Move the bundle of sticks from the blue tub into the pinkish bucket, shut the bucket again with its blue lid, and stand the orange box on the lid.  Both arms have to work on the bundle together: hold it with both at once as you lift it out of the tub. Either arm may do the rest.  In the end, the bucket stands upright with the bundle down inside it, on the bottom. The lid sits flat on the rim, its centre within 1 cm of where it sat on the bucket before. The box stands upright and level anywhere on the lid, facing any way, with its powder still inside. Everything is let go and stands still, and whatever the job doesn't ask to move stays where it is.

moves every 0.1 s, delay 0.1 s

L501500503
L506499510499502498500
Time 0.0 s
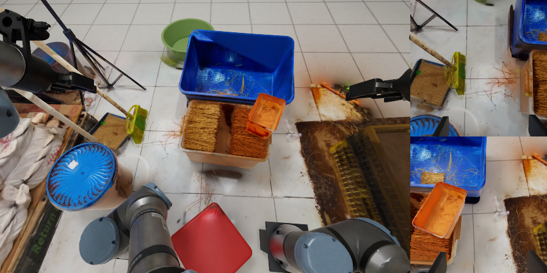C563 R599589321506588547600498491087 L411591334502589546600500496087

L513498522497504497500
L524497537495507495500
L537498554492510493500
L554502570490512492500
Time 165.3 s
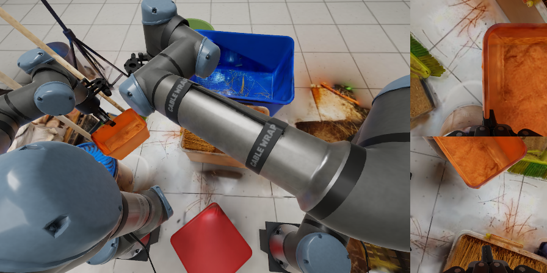C563 R458628347480598496481500598000 L398652342514599497569488429003

L454504482500515501498
L444504475500518501498
L436505469500521501498
L430505462500524501498
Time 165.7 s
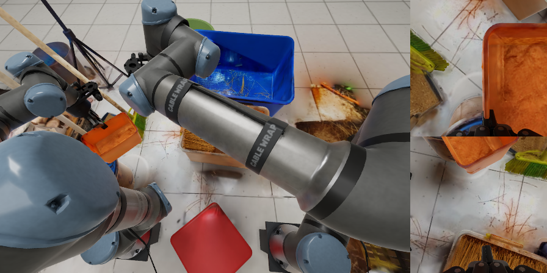C563 R458628347480598496481500598000 L387653338513599496560489421003

L428505457499525501498
L428505452499526500498
L431505450499526500498
L436505449498525499498
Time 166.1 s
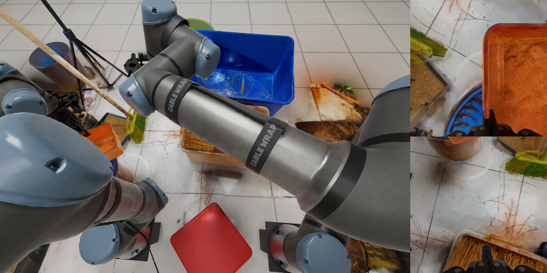C563 R458628347480598496481500598000 L370654328511599494542490410003

L443504450498523499498
L452504454498521498498
L461503461499517498498
L472502470499513499498
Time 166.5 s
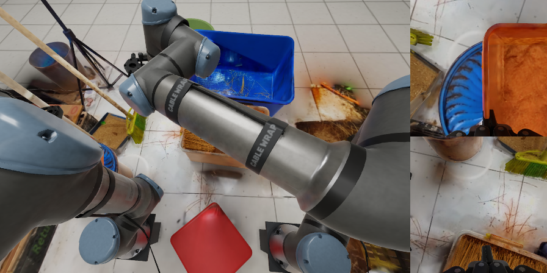C563 R458628347480598496481500598000 L357655317510599491524488404003

L482502480499508499498
L490501488499505499498
L495501493
L498501496
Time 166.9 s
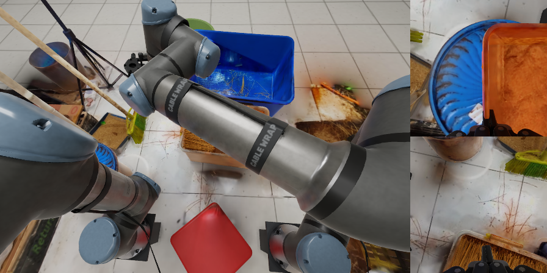C563 R458628347480598496481500598000 L352655312510599490518488402003

L499501498
L499501498
hold
hold
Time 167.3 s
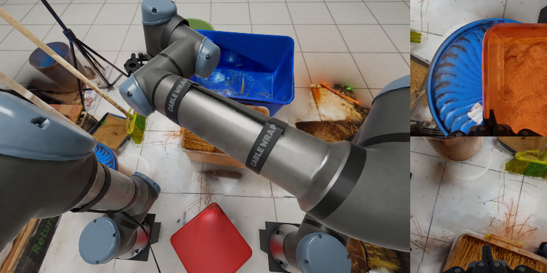C563 R458628347480598496481500598000 L352655312510599489517487402003

L500504500
L500507500
L501510501
L501512500
L501512500
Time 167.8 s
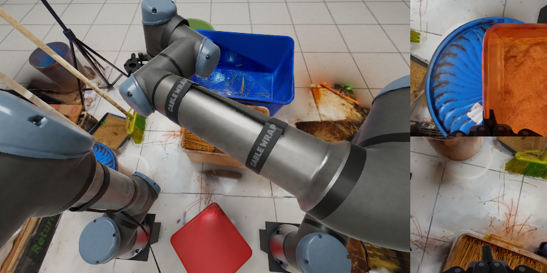C563 R458628347480598496481500598000 L352657312511599489517487402003

L501512500
L501511500
L501510501
L501509501
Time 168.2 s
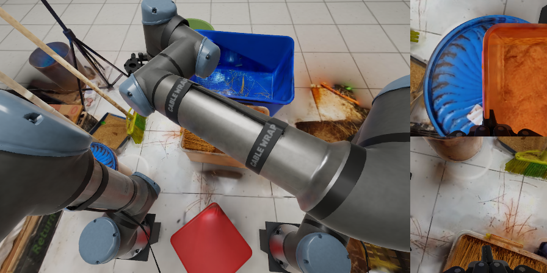C563 R458628347480598496481500598000 L352659312511599489517487402003

L501508501
L501508500
L501507500
L501506500
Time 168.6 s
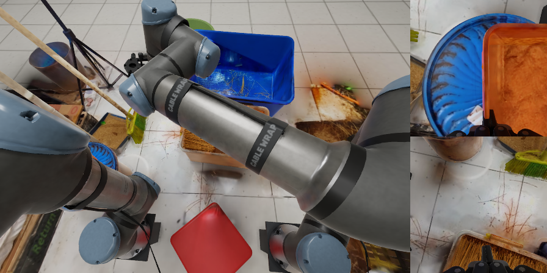C563 R458628347480598496481500598000 L352661312511599489517487402003

L501506500
L501505500
L501505501
L501505501
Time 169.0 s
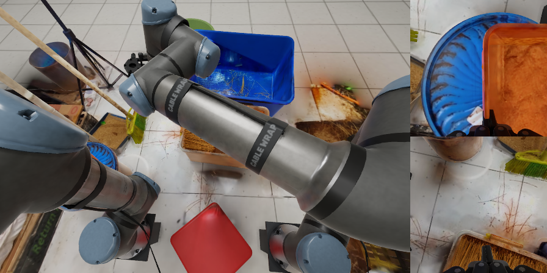C563 R458628347480598496481500598000 L352662312511599489517487402003

L501505501
L501505500
L501505500
L501505500
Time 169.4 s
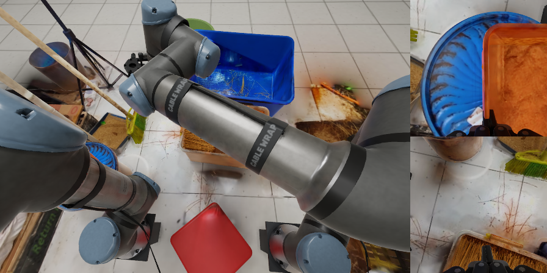C563 R458628347480598496481500598000 L352663312511599489517487402003

L501505500
L501505500
L501503501
L501502501
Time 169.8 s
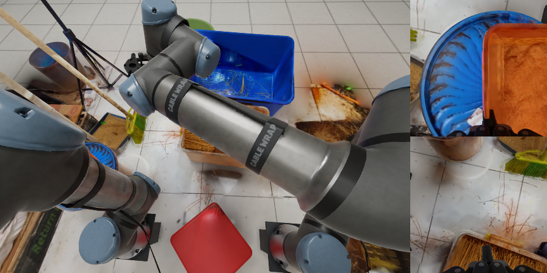C563 R458628347480598496481500598000 L352664312511599489517487402003

hold
hold
hold
L501501500501500500540
L501502500501500500540
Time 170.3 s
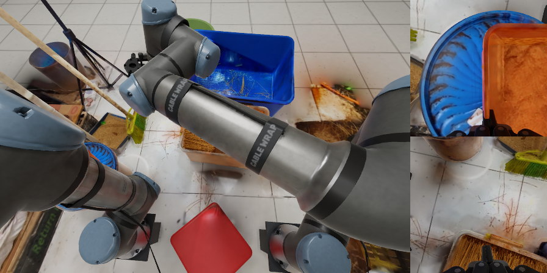C563 R458628347480598496481500598000 L352665312511599489517487402003

L500501500500500500540
L500500500500500501540
L498480502500500500528
L496459504500500500512
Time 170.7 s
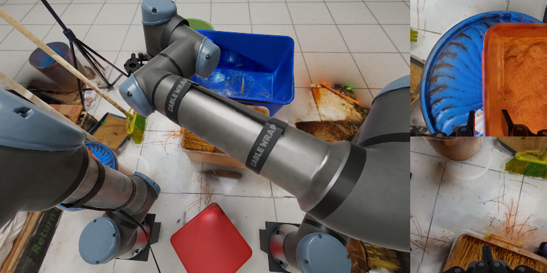C563 R458628347480598496481500598000 L352665312510599489517488402042

L494440506
L492427507
L492421508
L492418508
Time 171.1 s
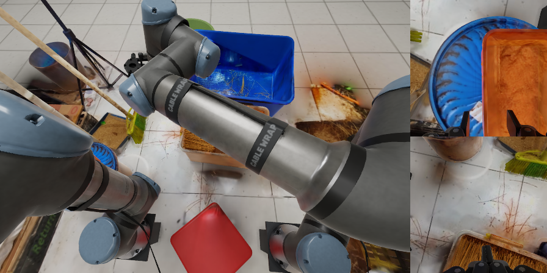C563 R458628347480598496481500598000 L350651313511599489517488402045

L492417508
L492416508
L494435506
L496455504
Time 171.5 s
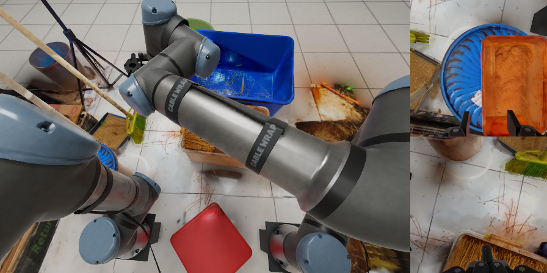C563 R458628347480598496481500598000 L348632315511599489517488402045

L498474502
L499486501
L500493501
L500496501
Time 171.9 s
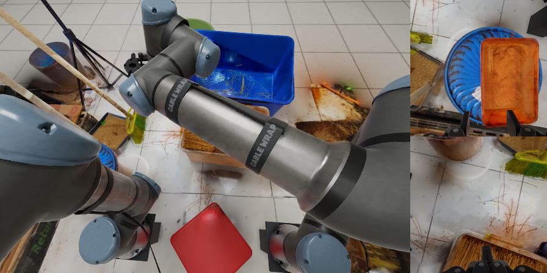C563 R458628347480598496481500598000 L348625316511599489517488402045

hold
hold
L500502500
L500502500
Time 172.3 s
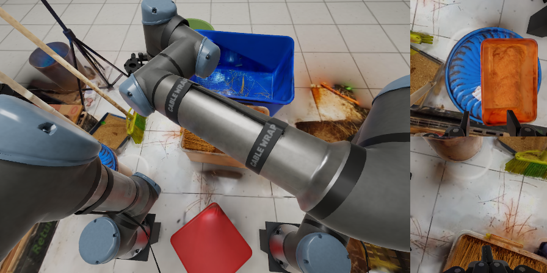C563 R458628347480598496481500598000 L348624316510599489517488402045

L500502500
L500502500
L500502499
hold
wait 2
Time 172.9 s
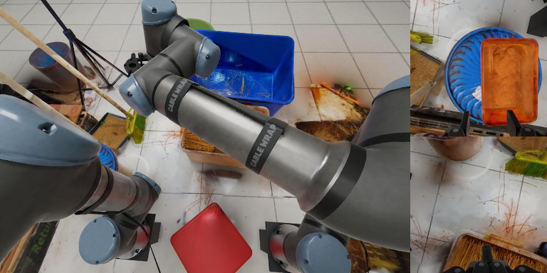C563 R458628347480598496481500598000 L348625316511599489517488402045

hold
hold
hold
hold
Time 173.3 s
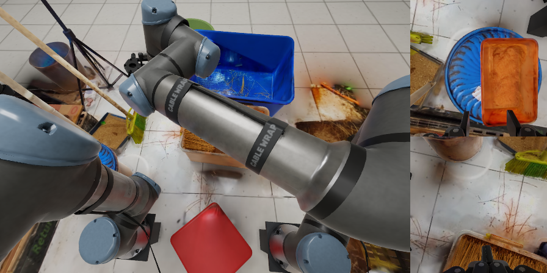C563 R458628347480598496481500598000 L348625316511599489517488402045

hold
hold
hold
hold
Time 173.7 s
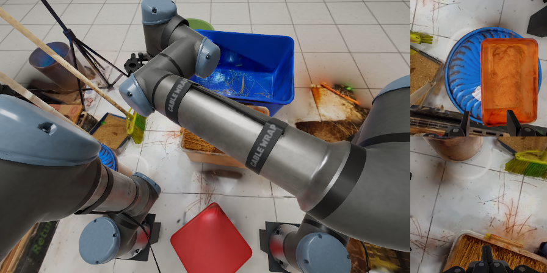C563 R458628347480598496481500598000 L348625316511599489517488402045

hold
hold
hold
hold
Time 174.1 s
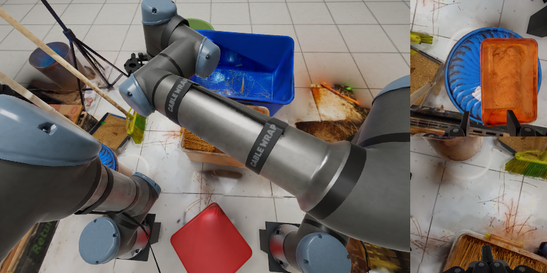C563 R458628347480598496481500598000 L348625316511599489517488402045

done
